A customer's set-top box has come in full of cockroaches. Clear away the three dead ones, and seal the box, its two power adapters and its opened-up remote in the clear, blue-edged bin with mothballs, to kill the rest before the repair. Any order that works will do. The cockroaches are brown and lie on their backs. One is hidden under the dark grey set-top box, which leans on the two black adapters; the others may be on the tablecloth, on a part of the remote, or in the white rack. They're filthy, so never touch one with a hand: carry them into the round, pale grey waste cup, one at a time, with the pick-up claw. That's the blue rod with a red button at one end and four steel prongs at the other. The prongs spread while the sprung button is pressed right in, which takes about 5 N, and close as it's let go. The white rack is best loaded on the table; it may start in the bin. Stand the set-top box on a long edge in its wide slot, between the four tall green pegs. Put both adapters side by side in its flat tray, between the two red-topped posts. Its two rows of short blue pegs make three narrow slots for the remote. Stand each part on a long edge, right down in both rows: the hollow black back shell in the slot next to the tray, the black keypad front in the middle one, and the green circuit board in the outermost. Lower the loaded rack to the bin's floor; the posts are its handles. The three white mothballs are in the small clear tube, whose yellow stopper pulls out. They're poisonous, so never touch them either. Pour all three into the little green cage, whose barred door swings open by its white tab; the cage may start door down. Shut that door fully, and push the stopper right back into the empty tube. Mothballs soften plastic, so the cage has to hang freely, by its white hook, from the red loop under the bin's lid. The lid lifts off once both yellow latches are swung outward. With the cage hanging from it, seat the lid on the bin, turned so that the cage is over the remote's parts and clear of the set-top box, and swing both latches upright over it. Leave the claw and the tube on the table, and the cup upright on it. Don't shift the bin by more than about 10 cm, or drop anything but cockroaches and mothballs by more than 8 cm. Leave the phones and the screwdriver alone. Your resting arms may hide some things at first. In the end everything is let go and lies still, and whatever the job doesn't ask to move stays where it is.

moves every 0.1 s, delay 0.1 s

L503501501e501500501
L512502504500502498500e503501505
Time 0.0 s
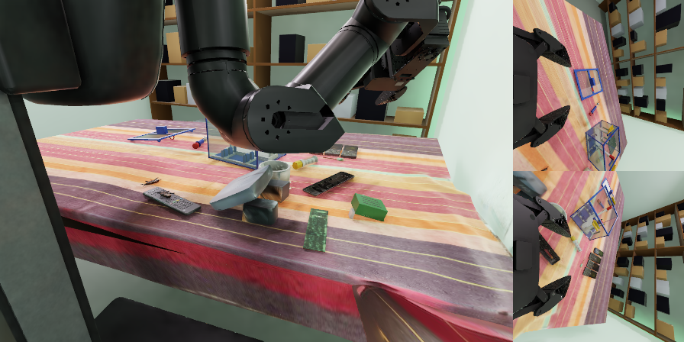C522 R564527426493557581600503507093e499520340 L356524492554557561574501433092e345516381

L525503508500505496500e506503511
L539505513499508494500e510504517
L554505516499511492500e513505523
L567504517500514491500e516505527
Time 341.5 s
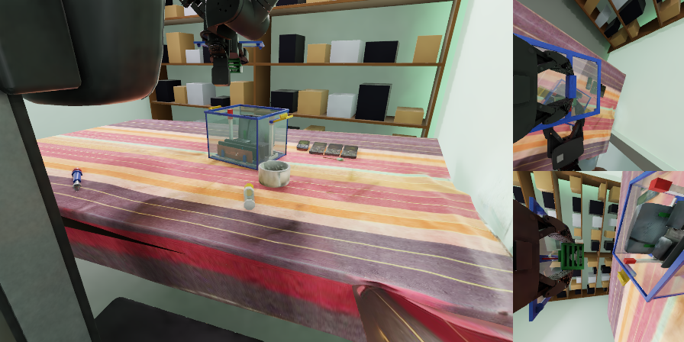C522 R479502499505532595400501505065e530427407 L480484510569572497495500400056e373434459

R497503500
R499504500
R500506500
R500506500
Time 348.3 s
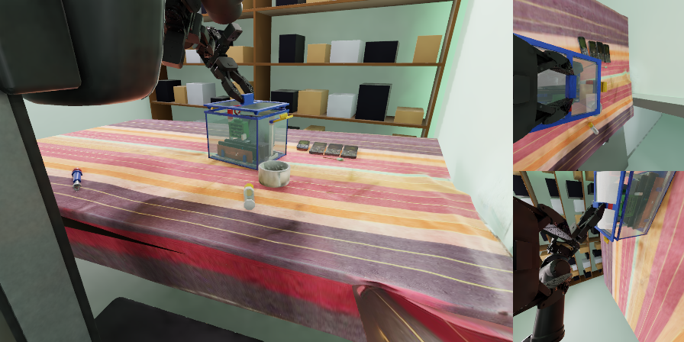C522 R451496469485542590403477494084e530427407 L494532482558572461445500417056e390462457

L501499499
hold
hold
hold
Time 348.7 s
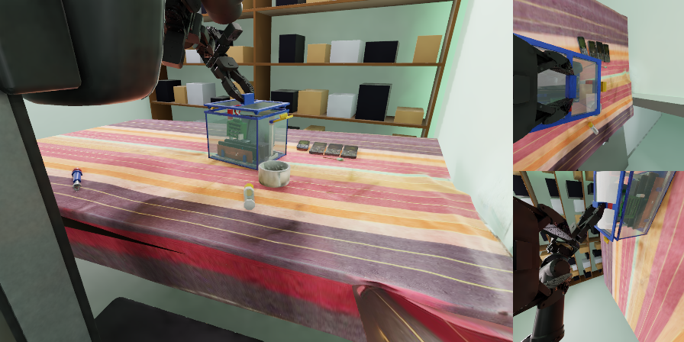C522 R451496469485542590403477494084e530427407 L494532482557572461444500417056e391462457

hold
hold
hold
hold
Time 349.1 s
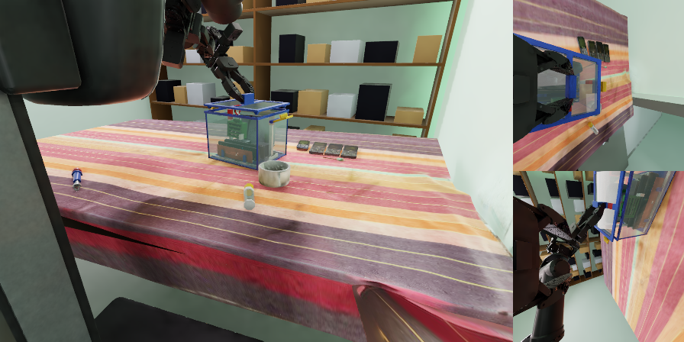C522 R451496469485542590403477494084e530427407 L494532482557572461444500417056e391462457

hold
hold
hold
hold
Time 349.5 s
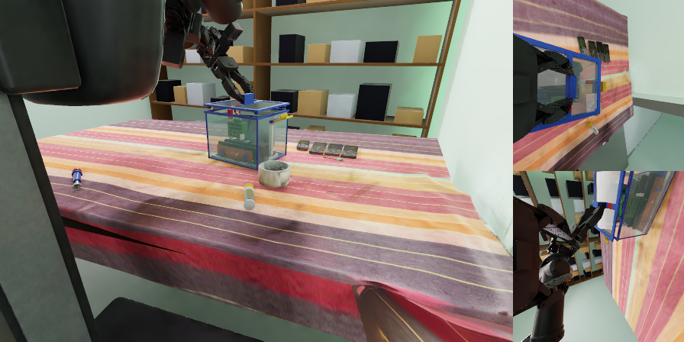C522 R451496469485542590403477494084e530427407 L494532482557572461444500417056e391462457

R500500500500500500460 L500502500
R500500500500500500460 L500503500
R500500500500500500460 L500505499
R500500500500500500460 L499505499
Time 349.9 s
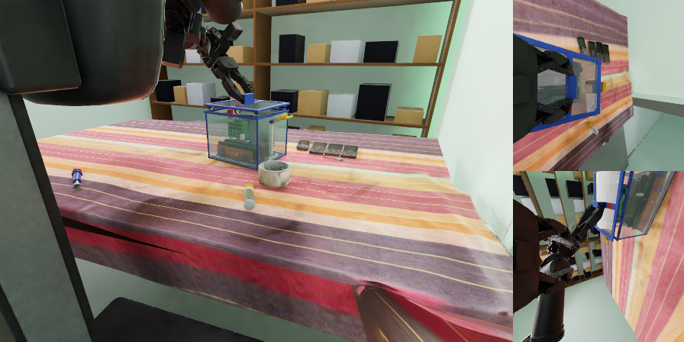C522 R451496469485542590403477494052e530427407 L494532482558572461444500417056e391462457

R500500500500500500460 L499506499
R500500500500500500465 L500506500
R500500500500500500480 L500506500
R500500500500500500495 L500505500
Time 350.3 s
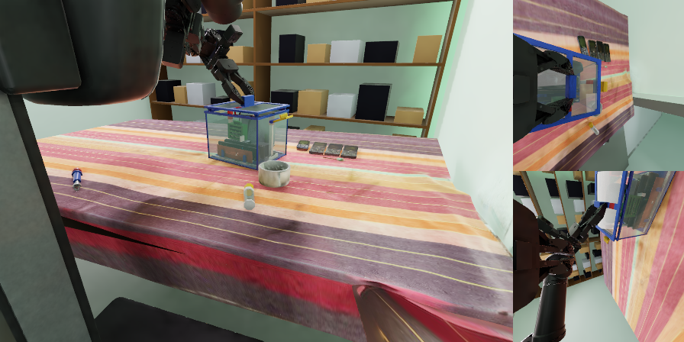C522 R451496469485542590403477494003e530427407 L494534482557572461444500417056e391463456

L500505500
L500506500
L500507500
L499505500
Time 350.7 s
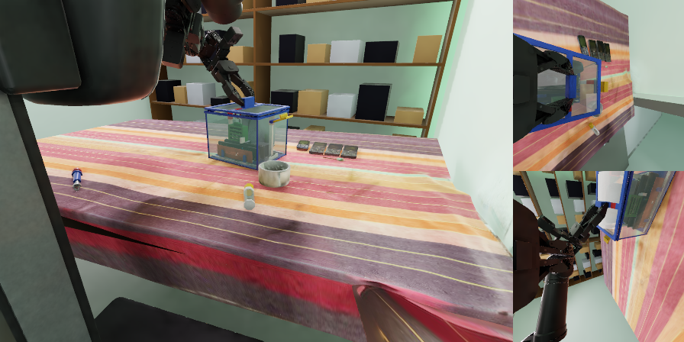C522 R451496469485542590403477494000e530427407 L495535482558572461444500417056e392463456

L499504500
L499503500
L499503500
L499503500
L499503500
L499503499
L499503500
L499503500
L499503500
L499503500
L499503499
L499503499
L499503500
L499502500500500500514
L499502500500500500513
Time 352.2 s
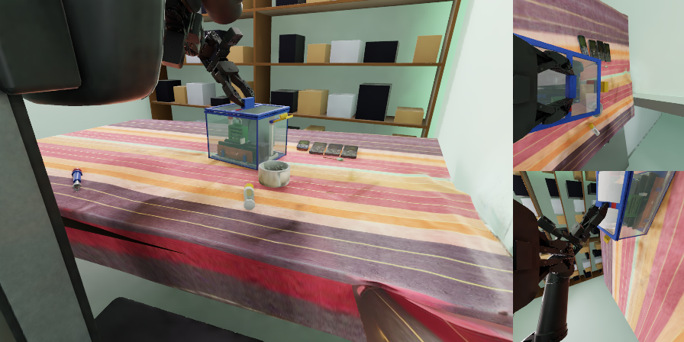C522 R451496469485542590403477494000e530427407 L495536482558572461444500417056e392464456

L499503500500499500511
L499501500500499500505
hold
hold
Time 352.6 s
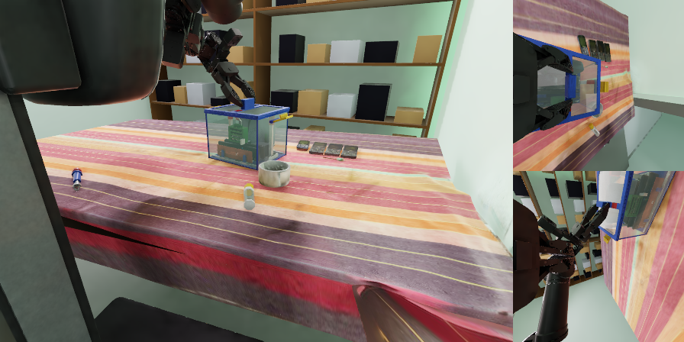C522 R451496469485542590403477494000e530427407 L495536482558572461444501417068e391464456

hold
L496496504
L493492506
L491488507
L493489506
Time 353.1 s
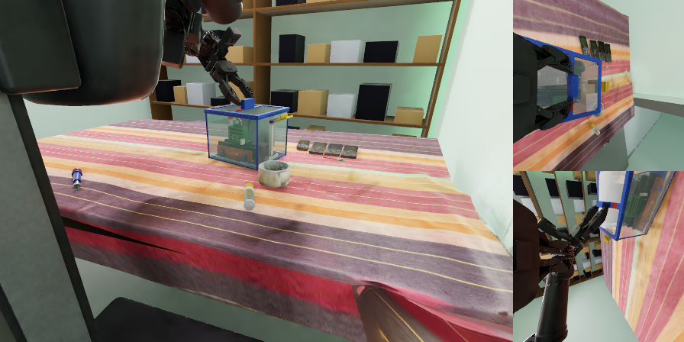C522 R451496469485542590403477494000e530427407 L493535483558572461444500417068e390463456

L493489505
L492489505
L492487507
L493489506
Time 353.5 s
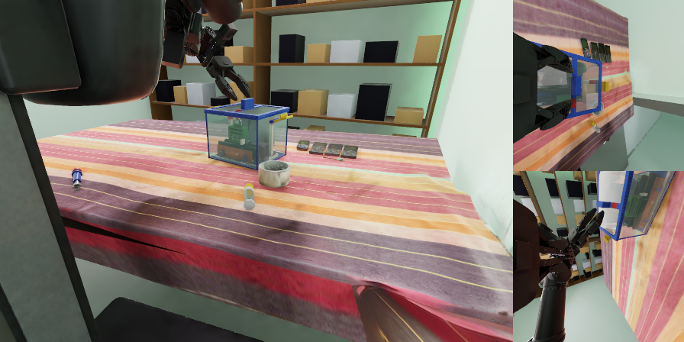C522 R451496469485542590403477494000e530427407 L490531485558572461444500417068e387461457

L493489506500500500460
L492488506500500500460
L495491505501500500460
L498496502501500500460
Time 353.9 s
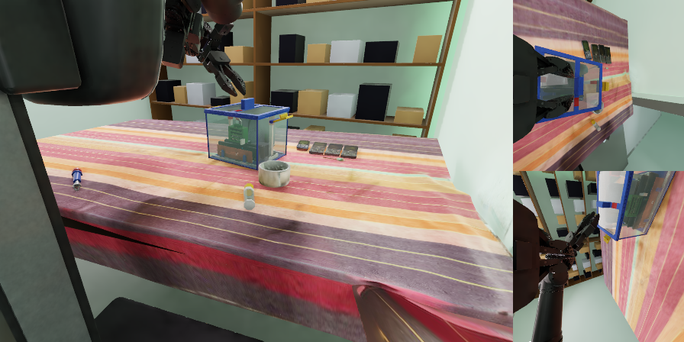C522 R451496469485542590403477494000e530427407 L487527487558572461444500417036e385459458

L500499500500500500470
L500499501500500500482
hold
hold
